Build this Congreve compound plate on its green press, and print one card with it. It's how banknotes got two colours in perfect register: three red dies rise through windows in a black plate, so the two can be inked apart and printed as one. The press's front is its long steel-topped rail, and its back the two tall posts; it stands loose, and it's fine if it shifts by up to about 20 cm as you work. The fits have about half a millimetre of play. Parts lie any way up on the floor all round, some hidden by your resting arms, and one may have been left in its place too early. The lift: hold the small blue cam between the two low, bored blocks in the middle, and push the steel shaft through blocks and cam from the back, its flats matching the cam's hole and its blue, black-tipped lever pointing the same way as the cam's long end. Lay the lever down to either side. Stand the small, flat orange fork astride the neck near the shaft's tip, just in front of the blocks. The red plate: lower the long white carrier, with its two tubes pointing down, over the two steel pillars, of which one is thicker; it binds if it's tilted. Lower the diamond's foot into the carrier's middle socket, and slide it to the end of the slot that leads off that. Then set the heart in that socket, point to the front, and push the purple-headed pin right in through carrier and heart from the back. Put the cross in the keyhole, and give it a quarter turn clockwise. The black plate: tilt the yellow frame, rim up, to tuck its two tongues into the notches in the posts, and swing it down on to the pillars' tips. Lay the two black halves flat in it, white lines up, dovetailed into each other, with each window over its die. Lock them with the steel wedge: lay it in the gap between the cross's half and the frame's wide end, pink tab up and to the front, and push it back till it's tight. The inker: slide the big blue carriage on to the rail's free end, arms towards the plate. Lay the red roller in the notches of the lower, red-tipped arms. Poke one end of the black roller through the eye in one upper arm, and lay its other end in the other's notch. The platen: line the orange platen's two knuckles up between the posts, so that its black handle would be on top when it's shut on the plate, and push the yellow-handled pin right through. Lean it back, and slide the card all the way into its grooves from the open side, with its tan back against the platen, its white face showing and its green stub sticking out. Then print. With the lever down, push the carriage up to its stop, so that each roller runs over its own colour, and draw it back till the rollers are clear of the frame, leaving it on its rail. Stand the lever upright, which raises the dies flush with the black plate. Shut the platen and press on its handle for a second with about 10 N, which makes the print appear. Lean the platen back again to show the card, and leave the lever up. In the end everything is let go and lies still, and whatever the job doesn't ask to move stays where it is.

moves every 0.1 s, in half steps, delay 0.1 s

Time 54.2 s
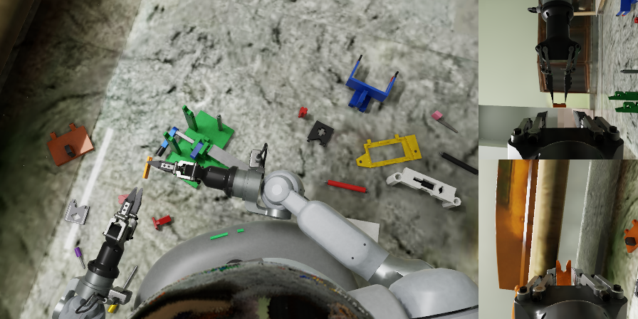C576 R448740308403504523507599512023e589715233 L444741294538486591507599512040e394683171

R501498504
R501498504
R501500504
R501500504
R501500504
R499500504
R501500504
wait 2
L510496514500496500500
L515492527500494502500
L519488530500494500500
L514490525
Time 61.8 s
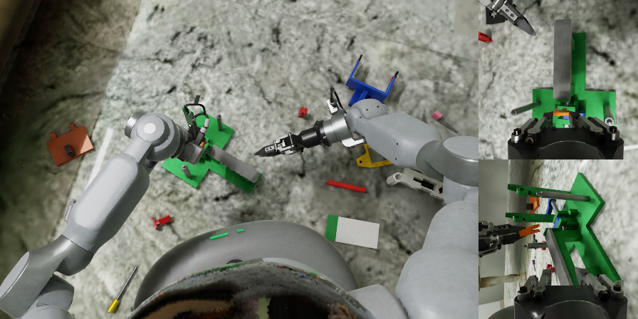C576 R512789326411542481541591512036e601687288 L476784331522596520451529417023e412705239

R504506491 L500532508480504510490
R502506490 L504526511482504509490
R499500496 L499524506485502505490e511478551
L497520504487502506490e503474549
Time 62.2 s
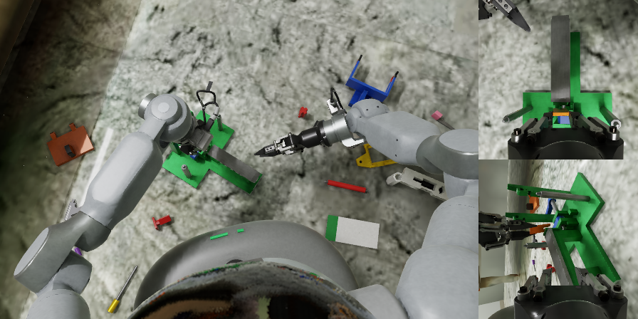C576 R512790325412543480541590512036e600685291 L478790332517598507448515416023e419704249

Re497486516 L491516506488502508490
Re494484519 L496516501489502506490
R500504492 L498514502489502506490
R498504489 L496516501487502506490e514474547
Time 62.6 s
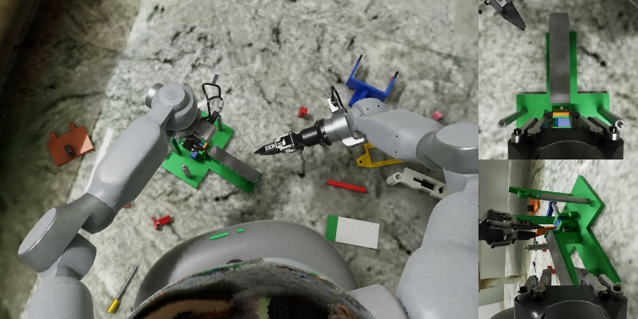C576 R512789326412543481541590512036e600683293 L477793333513599499447506416023e421701257

R497500495 L499512504489502504490e505468548
L488506508495500505490
Re499492508 L493502503
Re499492508
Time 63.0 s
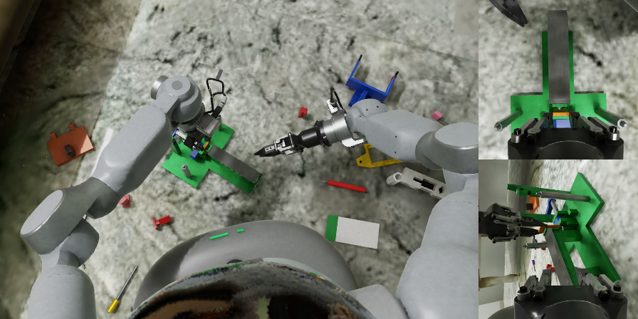C576 R512790326412543481541590512036e599683293 L477795333511599493446500416023e423697264

R499500496
R499500496
hold
hold
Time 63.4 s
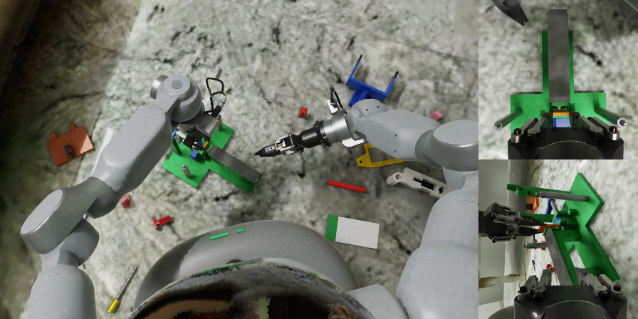C576 R512790325412543480541590512036e599682294 L477795333511599493446500416023e423697264

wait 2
L502504500
L502506500502502500490
L502508500
L500508500e488486510
L498510498e485482514
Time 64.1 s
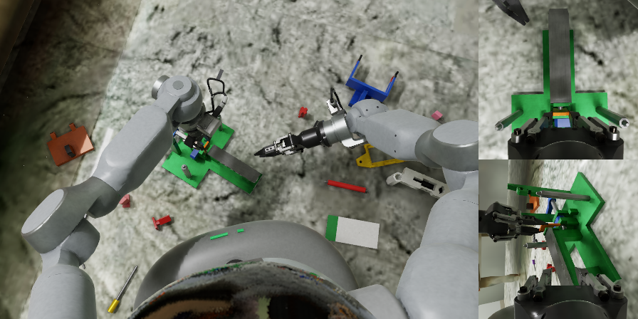C576 R512790325412543480541590512036e599682294 L478796333511599493445500416023e423697264

L489508502
L491508502
L493506505
L493506505e490486510
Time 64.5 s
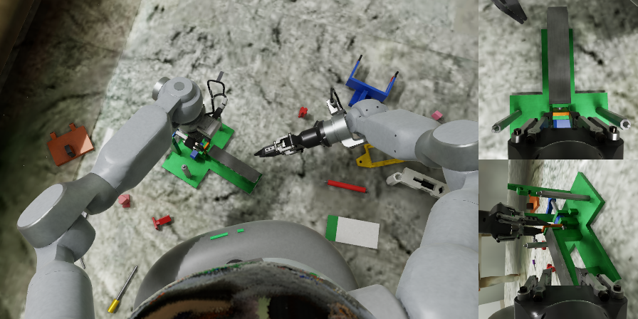C576 R512790325412543480541590512036e599682294 L477797333510599493445500416023e422695266

L495504507e490482512
L487504506
L489502502
L494502499
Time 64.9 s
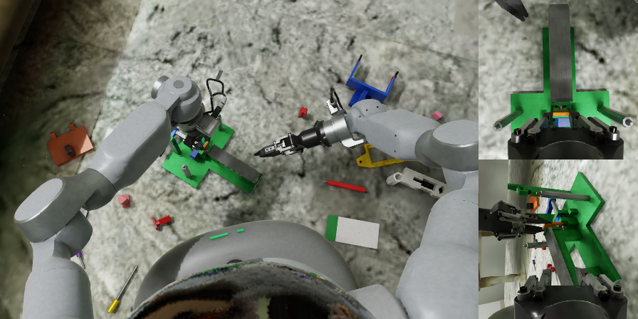C576 R512790325412543480541590512036e599682294 L477798334511599493445500416023e421693268

L494502501
L494502501
L496502501
L496502501
L494502501
L496502501
L496502501
L496502501
L496502501
L496502501
L494504501
L494508501500498500490
L494510501
L494512499
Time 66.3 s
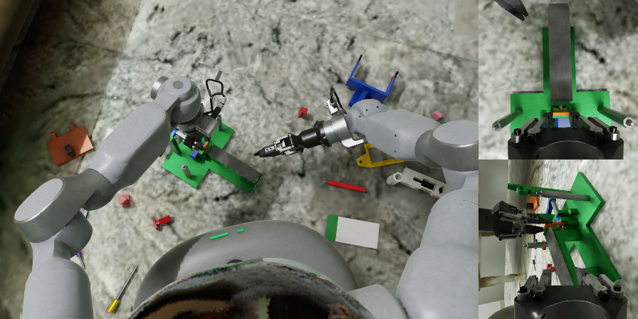C576 R512790325412543480541590512036e599682294 L477798334511599493445501416023e421693268

L496514499
L496514501e497490507
L498512502e496488509
L496510501
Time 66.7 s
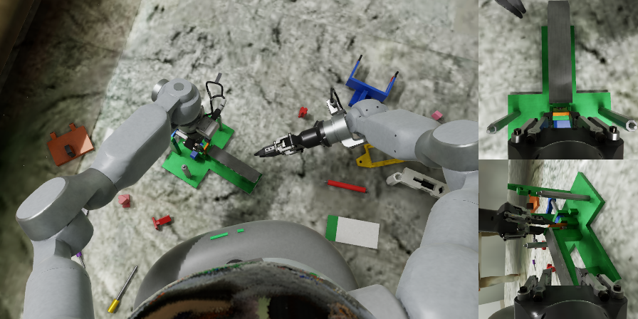C576 R512790325412543480541590512036e599682294 L477801334511599493445500416023e422692268

L498510502
L500512500
L500508500
hold
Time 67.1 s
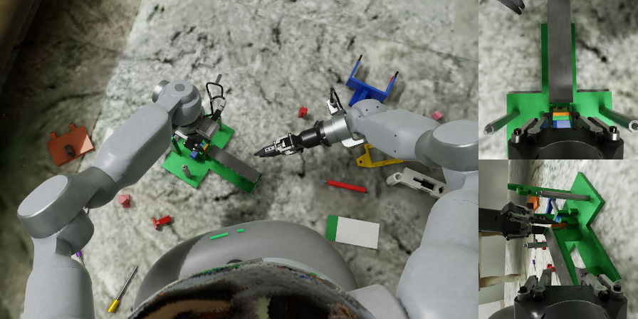C576 R512790325412543480541590512036e599682294 L477803334511599493446500416023e422692269

hold
hold
L500500500502500500514
L500500500502500500506
L500500500500500500505
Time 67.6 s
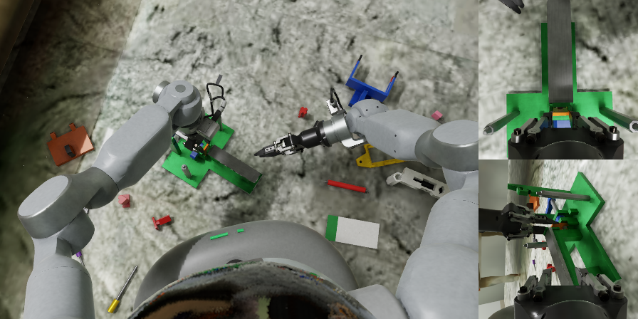C576 R512790325412543480541590512036e599682294 L476803334511599494446501416027e422692269

hold
hold
L505498497
L505490497
